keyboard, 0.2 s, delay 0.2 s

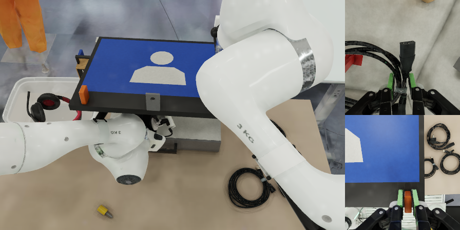R 118 545 432, 1 98 21, 100 1 -6, 14. L -99 859 692, 8 13 99, 34 93 -15, 25. Camera 1009, 0 82 58, 100 0 0

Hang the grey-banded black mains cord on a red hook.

R> x14 L> w12 x25
